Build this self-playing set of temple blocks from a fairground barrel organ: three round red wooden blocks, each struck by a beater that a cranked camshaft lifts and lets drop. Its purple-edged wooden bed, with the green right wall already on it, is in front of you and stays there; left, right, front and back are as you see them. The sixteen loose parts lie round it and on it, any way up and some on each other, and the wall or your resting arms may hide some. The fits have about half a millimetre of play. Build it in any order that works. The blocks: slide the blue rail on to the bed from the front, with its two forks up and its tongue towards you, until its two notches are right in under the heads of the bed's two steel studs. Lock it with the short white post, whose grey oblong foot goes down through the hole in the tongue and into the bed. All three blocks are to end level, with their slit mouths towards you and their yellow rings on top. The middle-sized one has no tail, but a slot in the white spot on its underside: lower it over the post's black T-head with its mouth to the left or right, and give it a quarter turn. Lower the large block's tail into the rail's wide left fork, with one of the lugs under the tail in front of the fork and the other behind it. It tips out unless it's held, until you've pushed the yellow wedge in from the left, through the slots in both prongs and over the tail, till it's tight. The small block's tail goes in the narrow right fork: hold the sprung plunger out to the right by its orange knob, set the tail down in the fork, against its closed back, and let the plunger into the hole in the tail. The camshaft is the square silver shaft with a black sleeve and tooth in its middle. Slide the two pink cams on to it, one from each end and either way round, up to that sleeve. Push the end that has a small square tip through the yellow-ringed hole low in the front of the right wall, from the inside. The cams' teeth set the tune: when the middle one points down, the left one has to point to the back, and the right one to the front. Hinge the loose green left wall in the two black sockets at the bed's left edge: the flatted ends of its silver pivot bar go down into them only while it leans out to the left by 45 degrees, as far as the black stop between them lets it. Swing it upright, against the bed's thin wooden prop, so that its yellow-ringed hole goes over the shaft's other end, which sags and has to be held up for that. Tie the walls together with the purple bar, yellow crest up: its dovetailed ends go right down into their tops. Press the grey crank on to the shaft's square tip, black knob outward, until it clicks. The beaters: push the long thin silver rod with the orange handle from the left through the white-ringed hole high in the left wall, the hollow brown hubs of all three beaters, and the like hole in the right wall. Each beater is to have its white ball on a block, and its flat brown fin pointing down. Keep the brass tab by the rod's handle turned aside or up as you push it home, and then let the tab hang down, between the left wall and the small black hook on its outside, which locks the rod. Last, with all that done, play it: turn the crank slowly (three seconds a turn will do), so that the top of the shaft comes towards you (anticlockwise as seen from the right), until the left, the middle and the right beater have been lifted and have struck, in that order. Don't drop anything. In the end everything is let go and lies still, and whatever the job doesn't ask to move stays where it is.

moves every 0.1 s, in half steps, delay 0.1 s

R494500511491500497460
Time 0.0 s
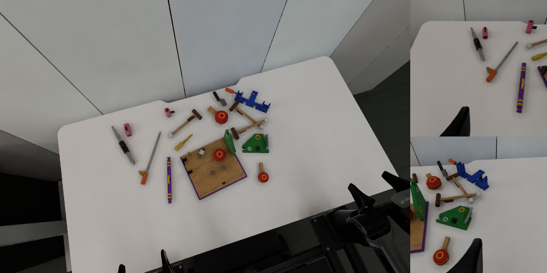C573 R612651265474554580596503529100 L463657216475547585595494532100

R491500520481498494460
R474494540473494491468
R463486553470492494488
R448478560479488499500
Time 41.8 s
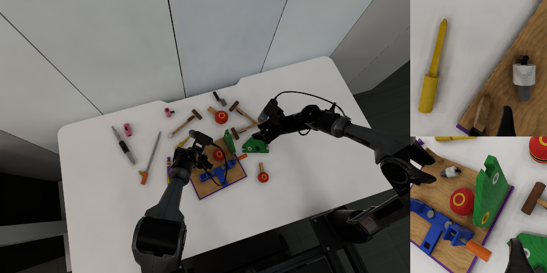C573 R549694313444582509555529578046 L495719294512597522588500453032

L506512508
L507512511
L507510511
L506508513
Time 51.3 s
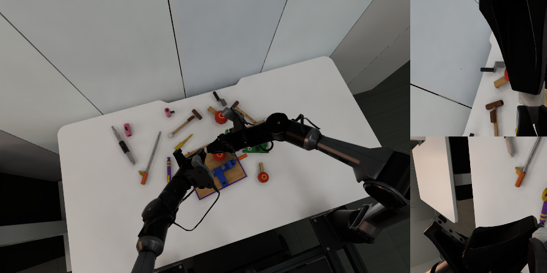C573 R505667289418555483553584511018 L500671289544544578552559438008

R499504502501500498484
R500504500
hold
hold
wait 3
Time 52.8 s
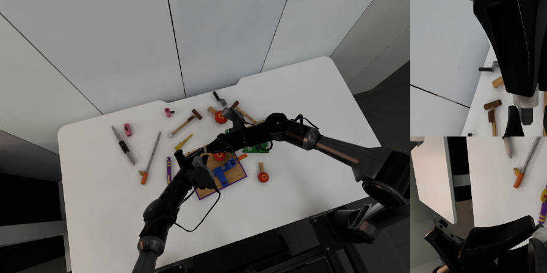C573 R505668289418555483554583510018 L501672289544544578552558438022

L497498501
L497498501
hold
hold
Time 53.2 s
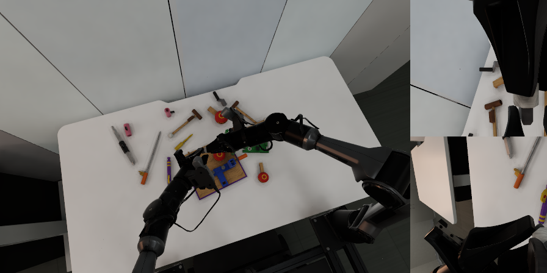C573 R505668289418555483554583511018 L501672289544544578552559438022

hold
L492494491
R500500500 L489492482
L481482464
L472480450
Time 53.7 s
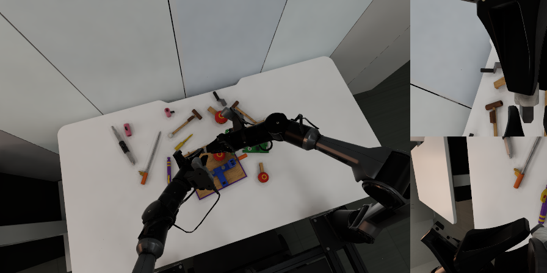C573 R505668289418555483554583511018 L501670288545542579553559439022

R503508492506492496490 L473492461
R503518484513486494490 L482504479494498504500
R506530475521476488490 L488510492494498504500
R510538470525470488490 L489510494494498504500
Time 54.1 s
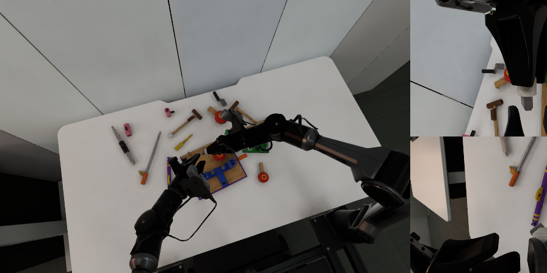C573 R505670288421558482556581516018 L499666283546541579552559438022

R513542467527466484490 L489510496497496503500
R515542467527464484490 L488508498497496503500
R519544468527462484490 L488510498497496503500
R520542471529462484490 L489508501
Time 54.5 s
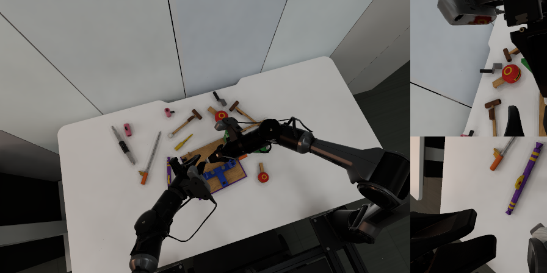C573 R507677283430568477558572538018 L498667282546542578552559438022

R521540475529462484490 L494506500
R521540475529462484490 L498504499
R523540476527460484490
R524538479527460484490
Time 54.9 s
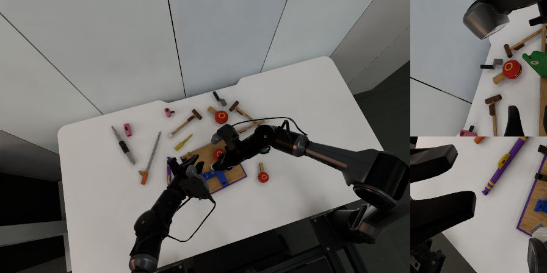C573 R511684278442577475553560560018 L497668282544543578552559438022

R526536479526460486490
R528536480524460485490
R529534478522458484490
R530534474522458484490
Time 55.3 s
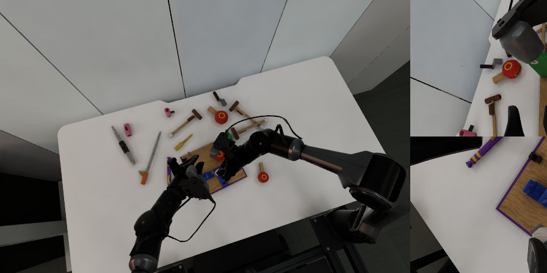C573 R515690275454585474541546579018 L497668282544544578552559438022

R531532470520456486490
R531530466518456485490
R537530453514454484490
R540528444510454484490
